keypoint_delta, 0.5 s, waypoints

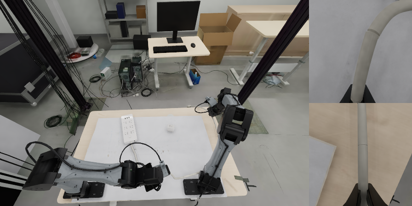R 393 750 543, -7 96 27, 92 -4 39, 8. L 0 732 149, 44 87 24, 38 6 -92, 8. Camera 803, -1 75 66, 100 1 0

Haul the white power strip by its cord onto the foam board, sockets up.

R491505510480492511465497506 L496514488483510490490512475
